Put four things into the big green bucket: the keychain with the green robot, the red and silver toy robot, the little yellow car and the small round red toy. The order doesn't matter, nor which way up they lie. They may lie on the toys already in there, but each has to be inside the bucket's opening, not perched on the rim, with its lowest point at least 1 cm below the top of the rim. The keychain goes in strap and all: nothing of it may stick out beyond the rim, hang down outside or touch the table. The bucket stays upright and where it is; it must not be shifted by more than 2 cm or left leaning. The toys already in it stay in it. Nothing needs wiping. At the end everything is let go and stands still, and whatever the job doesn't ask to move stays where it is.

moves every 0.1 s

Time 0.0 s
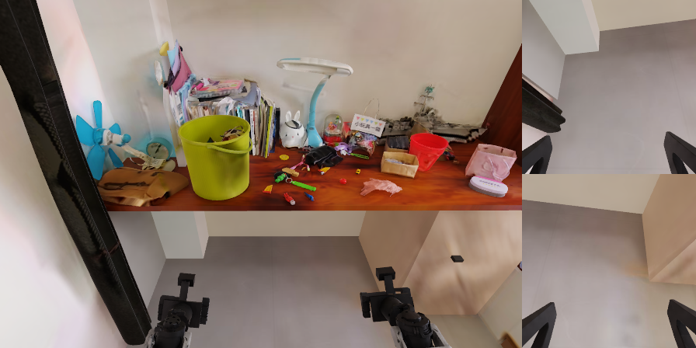C533 R586681360506560580599487502090e579652208 L442685359492562578599515499089e449652207 E500533

L501494497498504501495 B500500499 E499500
R498501500 L503491493496508501495
R498501499 L500482490495513503490
L499477488494515505490
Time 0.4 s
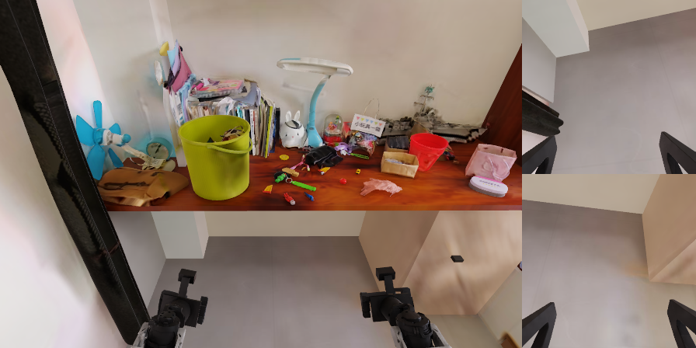C533 R586681360506560580599487502090e579652208 L444679357500565576597517485079e440651207 E500533

L497476486493516505490
R498501500 L497476486493517505490
L498475486493517505490
L499474486493518505490
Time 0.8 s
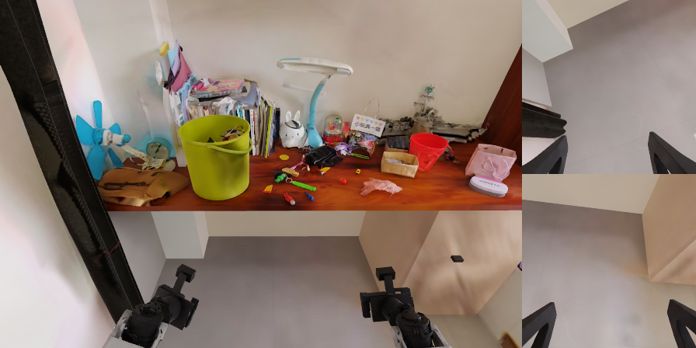C533 R586681360506560580599487502090e579652208 L444671351512573568590520462062e419644208 E500533

L499472486493519505490e437469513
L499468488493519506490e436463518
L498467487492520506490e435458521
L499465486492521506491e435452524
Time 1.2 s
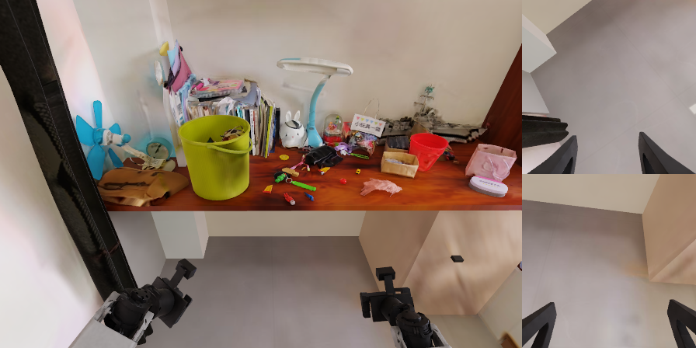C533 R586681360506560580599487502090e579652208 L446661347522578558579521443046e400634213 E500533

L498464485492522506494e437447526
L497462485491523507500e439442528
L497461484491524507500e442438530
L497458484491524507500e447436532
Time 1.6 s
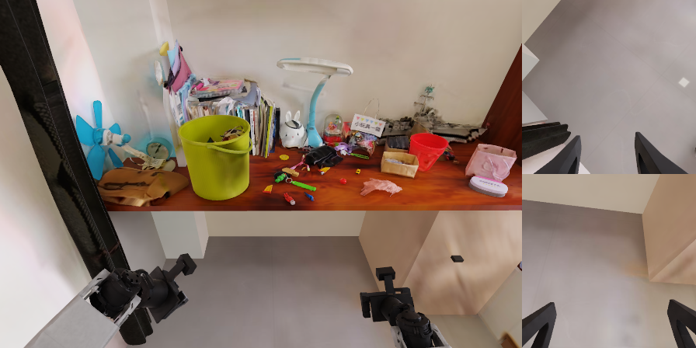C533 R586681360506560580599487502090e579652208 L447652342529584545563518425042e384619221 E500533

L497457485491525507500e453435532
L496456485491524507500e459437532
L495456487492523507500e467442530
L495456489493523507500e475449528
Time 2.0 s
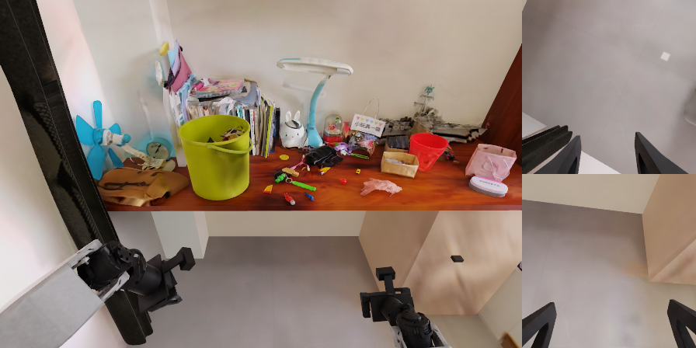C533 R586681360506560580599487502090e579652208 L448640336534590528540513409042e373602230 E500533

L497458488493523507500e482456527
L498458488492523506500e487462526
L499457488492523506500e491467526
L499456488492523506500e494470527
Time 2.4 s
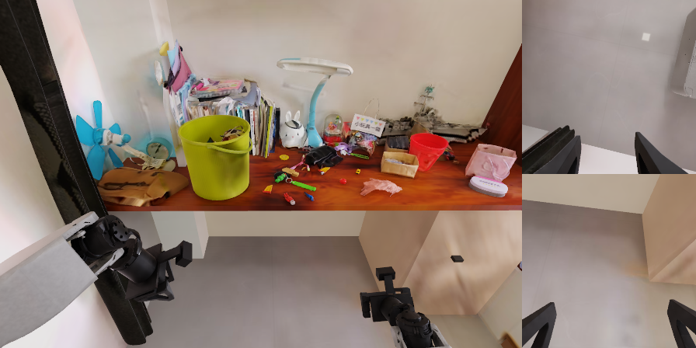C533 R586681360506560580599487502090e579652208 L448630332533594512517506402042e369591237 E500533

L499459489493522506500e496473525
L498461490494520505500e497475524
L498472495496514504500e498482517
L498482500499507502500e499490510
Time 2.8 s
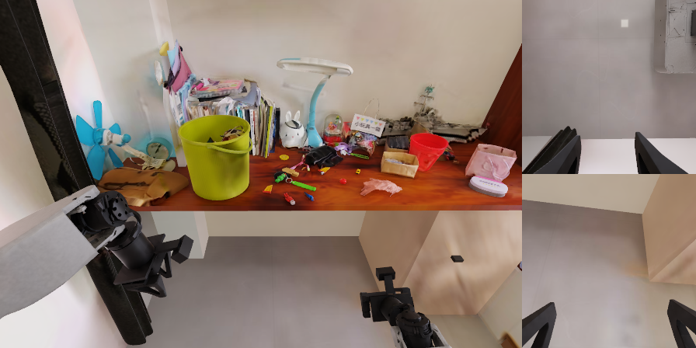C533 R586681360506560580599487502090e579652208 L448619328529596499497500400042e368585243 E500533

L500492504
hold
L501506499
L501504499
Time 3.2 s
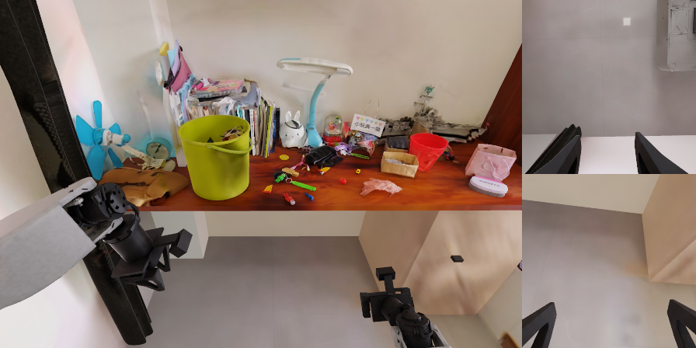C533 R586681360506560580599487502090e579652208 L448617329528596500496501400042e368584244 E500533

L501503500
L501502500
hold
hold
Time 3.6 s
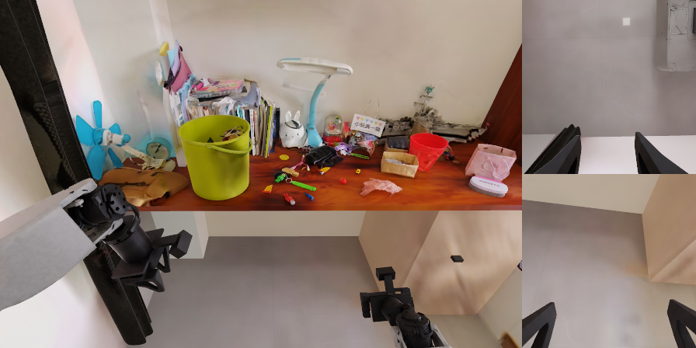C533 R586681360506560580599487502090e579652208 L448618329528596500496501400042e367583244 E500533

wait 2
Le496489502
Le493479502
L498498500e492474503
L495488508e492473504
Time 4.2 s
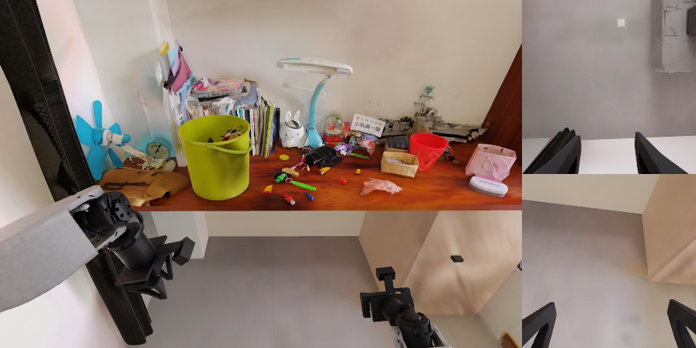C533 R586681360506560580599487502090e579652208 L449620328529596498496500400042e366579244 E500533

L497492505e493473504
Le494475503
L500502498e494476503
Le495476502
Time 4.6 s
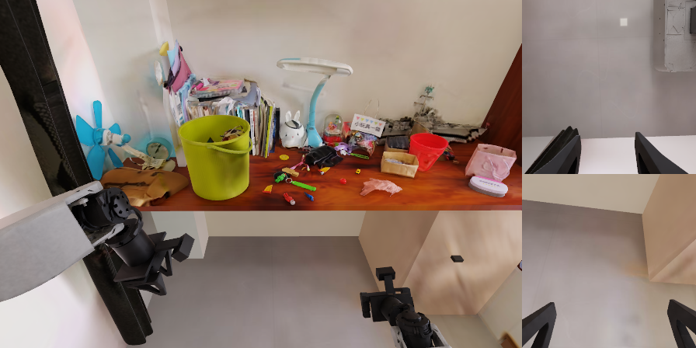C533 R586681360506560580599487502090e579652208 L449620328529596498496499400042e364572245 E500533

L498498501e495476503
L498497502e496476503
L498499501e496477503
L499502498e497479503
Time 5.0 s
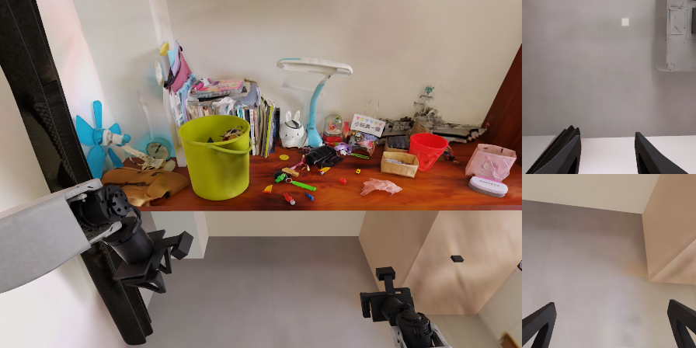C533 R586681360506560580599487502090e579652208 L448619328529596499496500400042e363565246 E500533

L499502499e498479503
Le498479503
Le498479503
Le499479503
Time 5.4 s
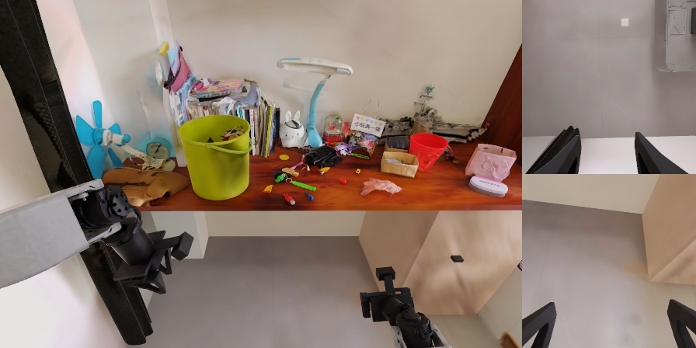C533 R586681360506560580599487502090e579652208 L449619328529596499496500400042e362559247 E500533

Le499479503
Le499479503
Le500479504
Le500478504
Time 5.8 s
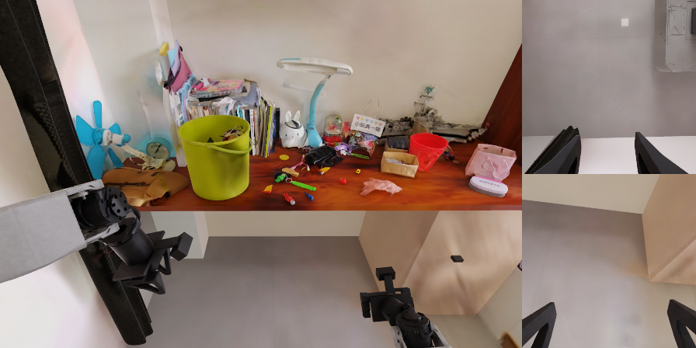C533 R586681360506560580599487502090e579652208 L448619328529596499496500400042e362553247 E500533

Le501472505
Le501471505
L500498499e502470505
R500495500 L500497498e502471505
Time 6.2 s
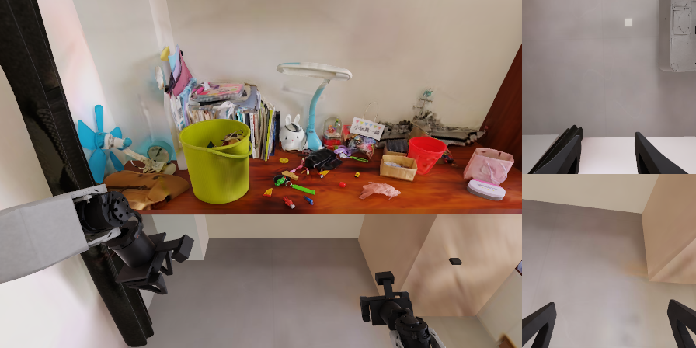C533 R587687363506560580599487502090e579653211 L448623333529596501496503400042e362552252 E500533

R499496500 L499504495e502473504
L499505495e502474505
L499503498e503476505
L500502499e503477506
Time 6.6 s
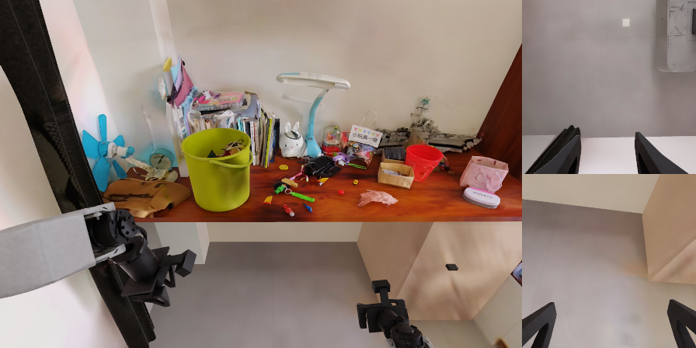C534 R586699363506560580599487502090e577655212 L447635333529596500496501400042e362556254 E500533

L500502499e504478506
L500504498e504479506
R500502499 L500504498e504479506
R499502499 L500503500e504479507
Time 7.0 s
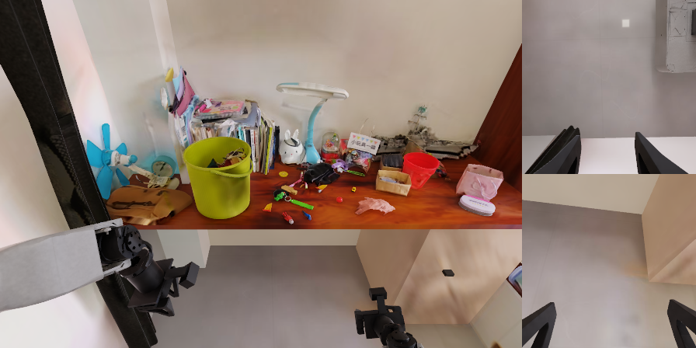C534 R590709367505560580599487503090e583656217 L452646334529596500498501400042e369560256 E500533

R500502499 L500502500e505479507
R500502500 L500503499e505480507
R500502500 L500503499e505480507
R500502499 L500503499e505480507
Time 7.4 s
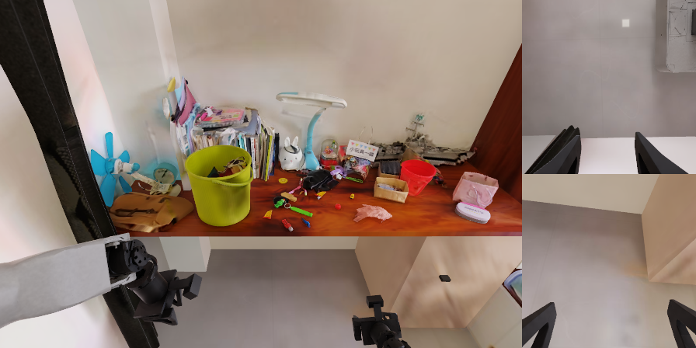C533 R586717364506560580599487502090e576654216 L447654332529596500497501400042e365561256 E500533

R500502499 L500502500e506480508
R500502499 L500502500e506481508
R500503500 L500503499e506481508
R500502500 L500503499e507481508
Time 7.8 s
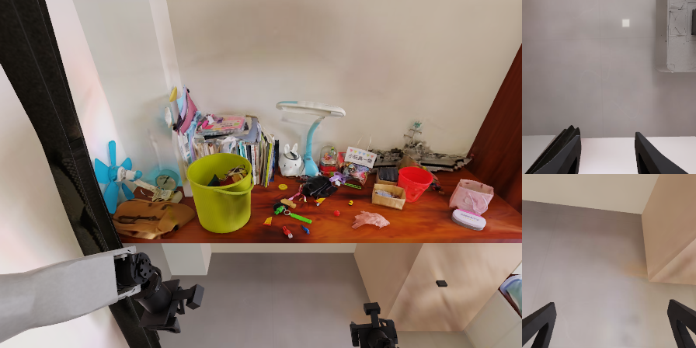C534 R585728365506560580599487502090e575655221 L447665333529596500497501400042e366566259 E500533

R500502500 L500503499e507481508
L500502500e508481508
R500502499 Le508482508
R499502499 L500502500e508483508
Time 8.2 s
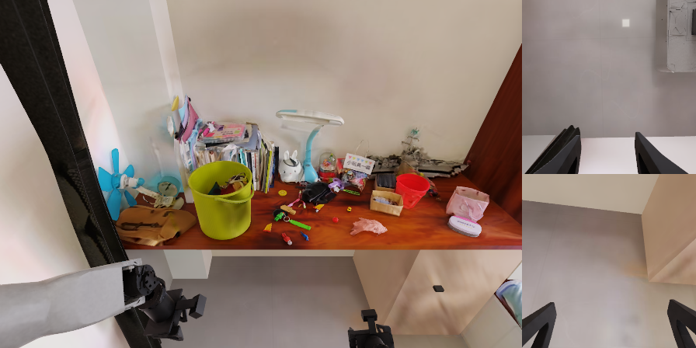C533 R586740366506560580599487503090e576657227 L448677334529596500498501400042e369573262 E500533

R499502499 L500503499e508484507
L500503499e507486507
L500503499e507488506
R501505498e498478517 L500503501e506491506
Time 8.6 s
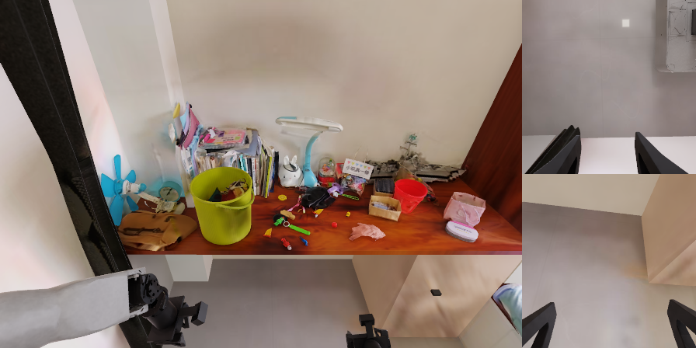C534 R586746364506560580599487502090e574655229 L447683333529596500497501400042e370575262 E500533

R500505498 L500504500e506493505
L501503499
R500502500 L500502501
R500503500 L500503501
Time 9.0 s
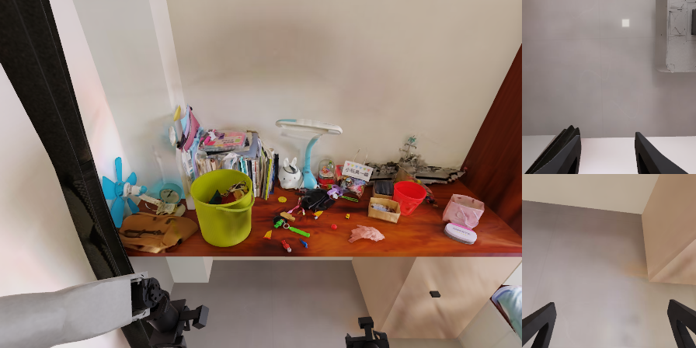C533 R587747363506560580599487502090e574653230 L448685332529596500497501400042e372574263 E500533

R500502500 L500502500
hold
hold
hold
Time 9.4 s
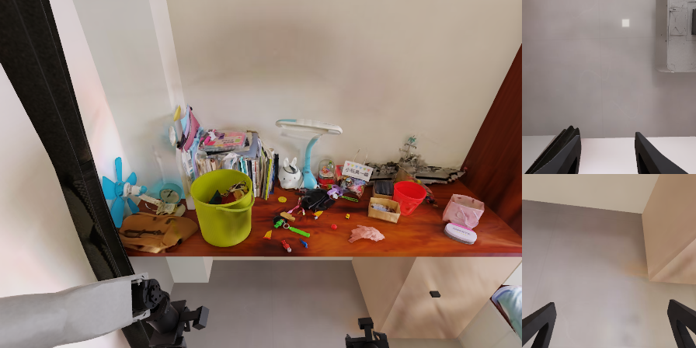C533 R587748363506560580599487502090e574653231 L448685332529596500497501400042e372575263 E500533

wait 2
B505499496
B510498493
B514497490
L500498501 B518496488
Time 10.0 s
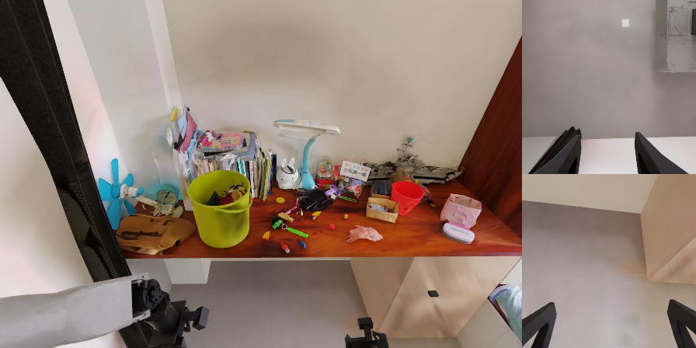C534 R591750364506560580599487502090e578655233 L453688333529596500497501400042e376577264 E500533

L500498501 B519495488
L500498501 B520495487
L500498501 B520495488
B520495488
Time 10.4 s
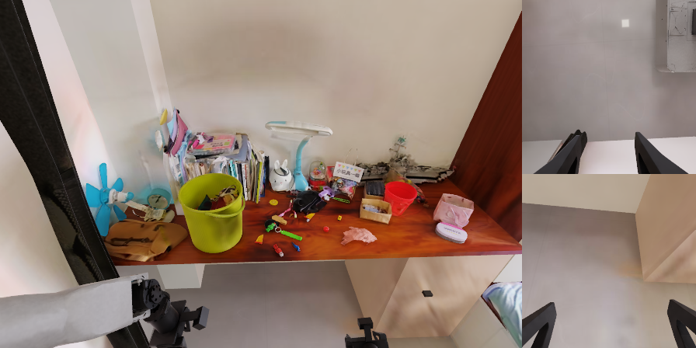C534 R591751366507560580599487501090e577656235 L452688336529596499496501400042e375578267 E500533

B519495487
B519495487
B519495487
B520495488
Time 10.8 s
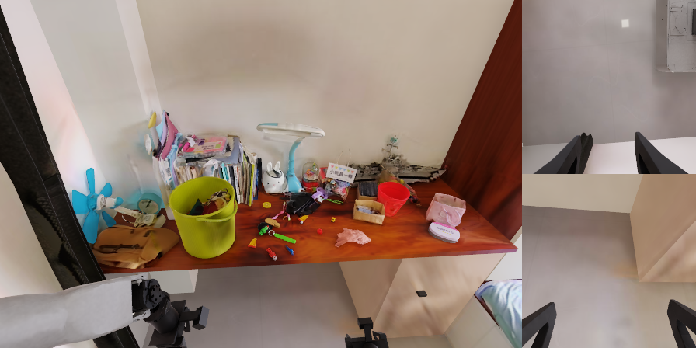C534 R588751365507560580599487501090e575655234 L449688335529596499496501400042e373577266 E500533

B520495488
B520494488
B520494488
B519494488
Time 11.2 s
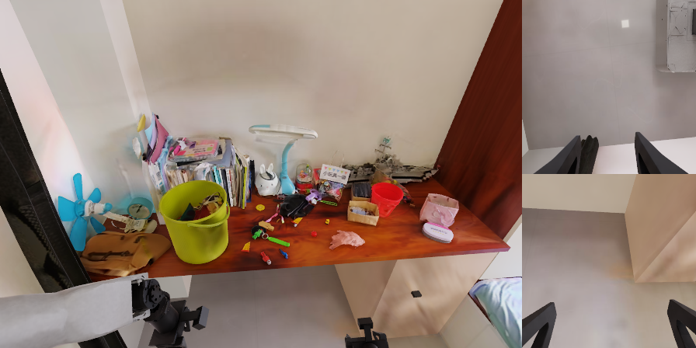C532 R583747367506560580599487502090e570652235 L444684336529596500496501400042e368574268 E500533

B519495488
B519495488
B520495487
B520495487
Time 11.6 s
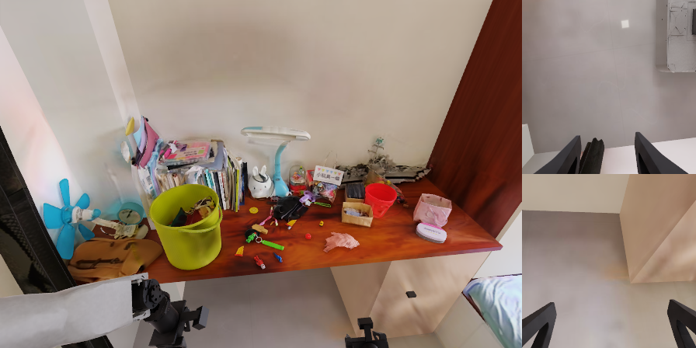C534 R589749360506560580599487502090e576654228 L450686329529596500496501400042e374576261 E500533

B520495487
B520495487
B520495488
B520495488
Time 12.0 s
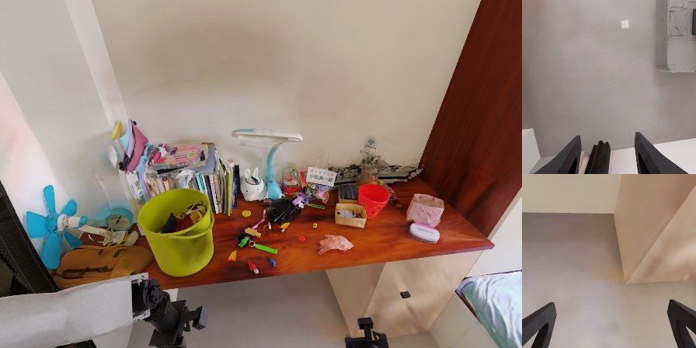C534 R587750363506560580599487502090e574654231 L448687332529596500497501400042e372577262 E500533

B520495488
B519495488
B519495488
B519495487
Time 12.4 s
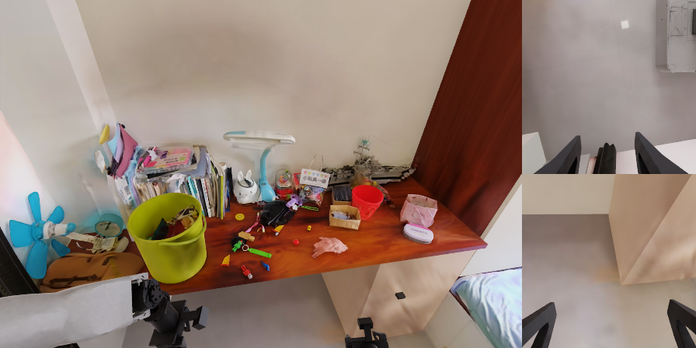C533 R592751365506560580599487502090e579656233 L453689333529596500497501400042e377578264 E500533

B520495488
B520495488
B520495488
B520495488
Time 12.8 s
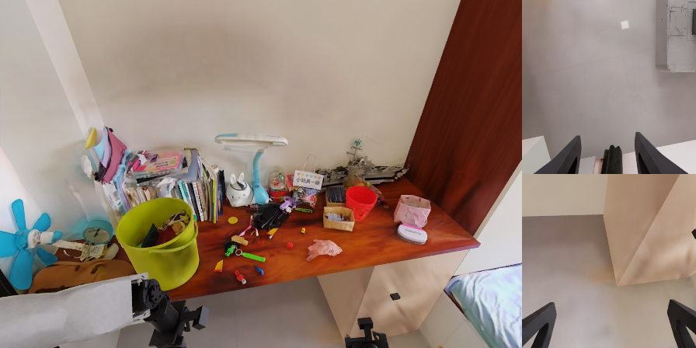C534 R586750363507560580599487501090e572655231 L447688333529596499496501400042e370577265 E500533

B520495487
B520495487
B520495488
B520495488
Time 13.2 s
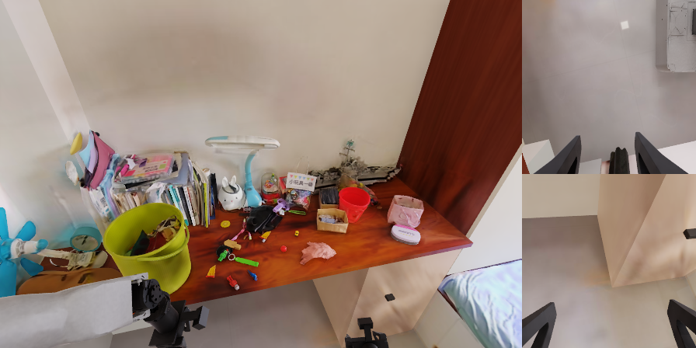C533 R590749365506560580599487502090e578653233 L452686333529596500497501400042e376575264 E500533

B520495488
B520495488
B520495487
B519495488
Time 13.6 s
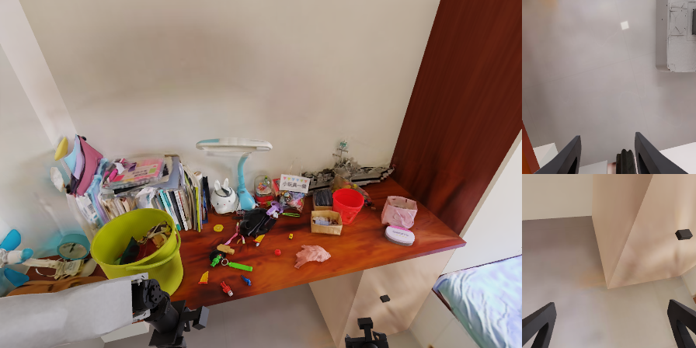C534 R591750367506560580599487502090e578654235 L453687336529596500497501400042e376576266 E500533

B519495488
B519495488
B520495488
B520495487
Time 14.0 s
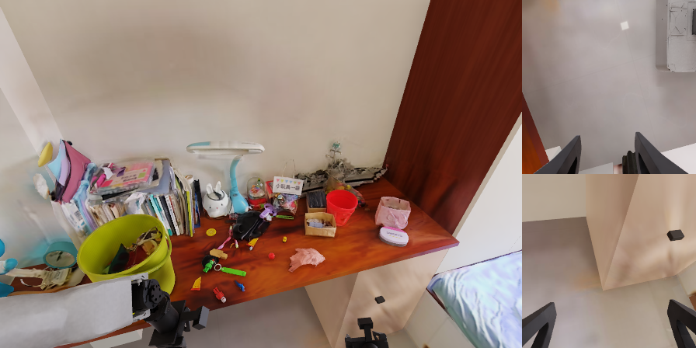C533 R588749364506560580599487502090e576653232 L450686333529596500497501400042e373575264 E500533

B520495487
B520495488
B520495488
B520495488
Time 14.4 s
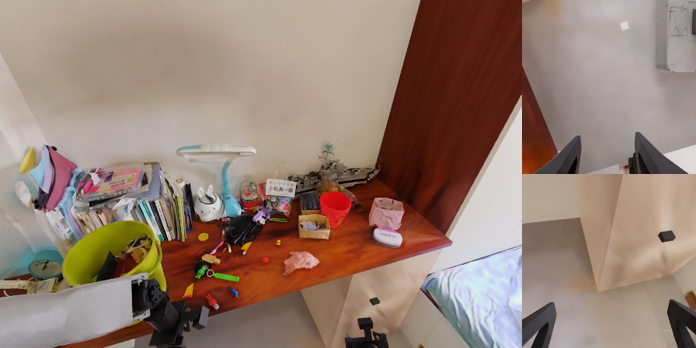C533 R586749366506560580599487502090e573654235 L448687336529596500497501400042e371576267 E500533

B520495488
B520495488
B520495488
B520495488
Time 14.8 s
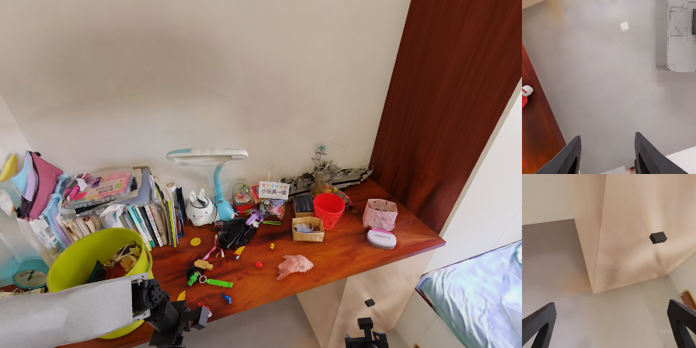C534 R586748360506560580599487501090e573652228 L447685330529596500496501400042e371574261 E500533

B520496488
B520496488
B520496488
B520495488
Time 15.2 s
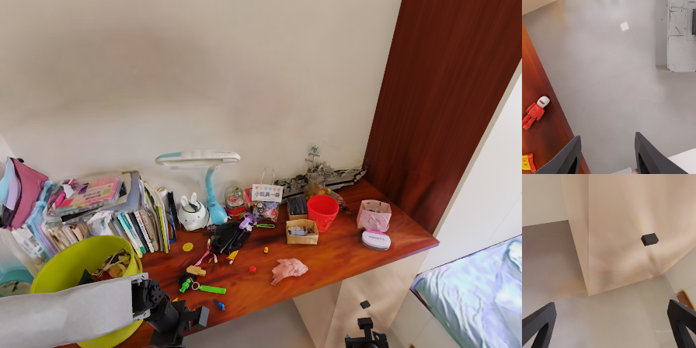C533 R589747366507560580599487501090e576651234 L451684336529596499496501400042e374573267 E500533

B520495487
B520495487
B520495487
B520495487
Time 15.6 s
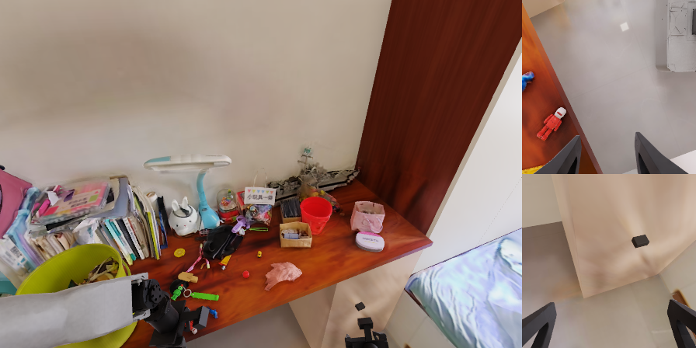C533 R588750366506560580599487502090e575654235 L449687335529596500497501400042e373577266 E500533

B520495488
B520495488
B520495488
B520495488
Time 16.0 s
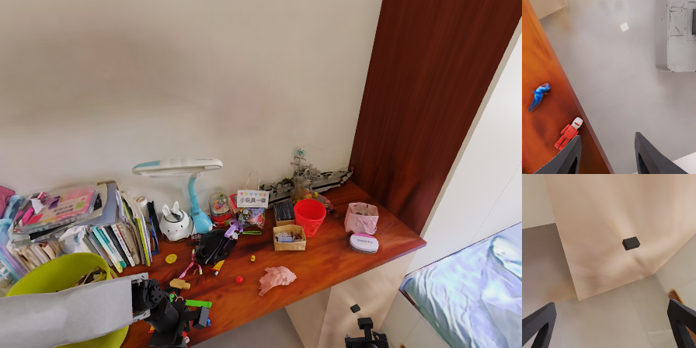C533 R586749365506560580599487502090e573653233 L447686334529596500496501400042e371575266 E500533

B520496488
B520496488
B520496488
B520495488
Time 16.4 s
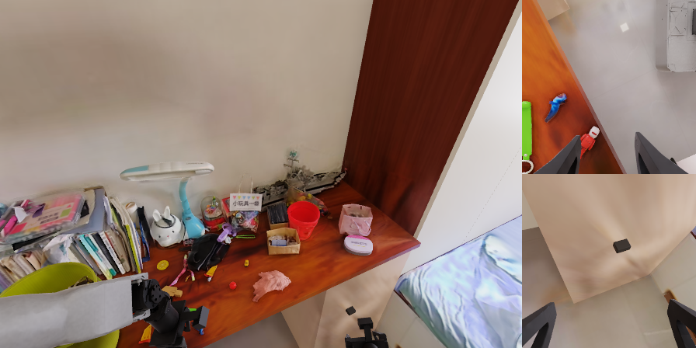C534 R585751365506560580599487502090e572656234 L446689334529596500497501400042e370578265 E500533

B520495488
B520495488
B520495488
B520495488
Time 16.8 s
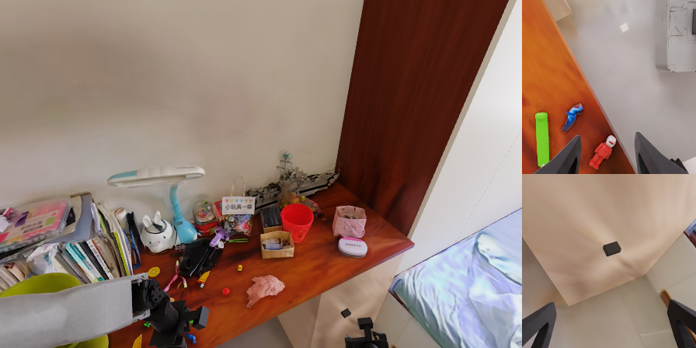C534 R582754367506560580599487502090e570658235 L444691336529596500497501400042e368580266 E500533

B520495488
B520496488
B520496488
B520496488
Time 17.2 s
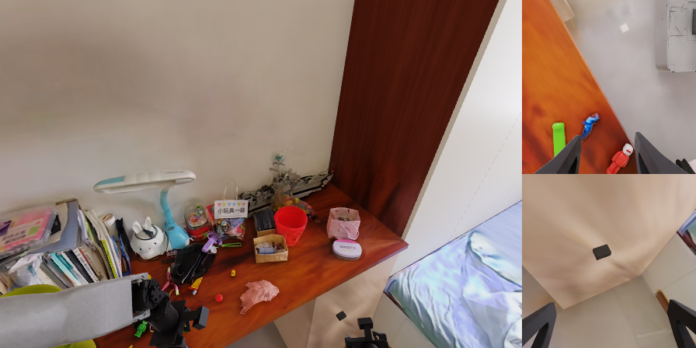C534 R587752365506560580599487502090e575657233 L448690334529596500497501400042e372579264 E500533

B520495487
B520495487
B520495487
B520495488
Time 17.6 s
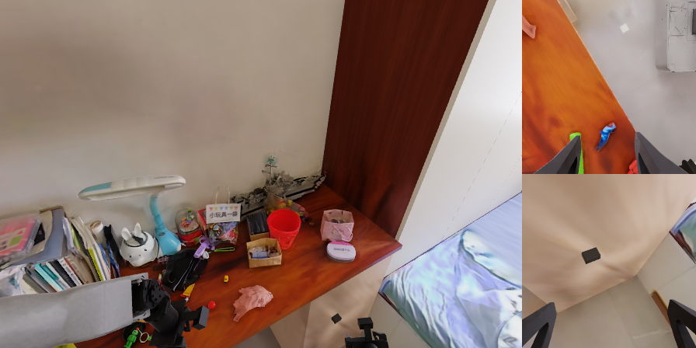C534 R585749366506560580599487502090e572654234 L447687335529596500497501400042e370576266 E500533

B520496488
B520496488
B520496488
B520496488
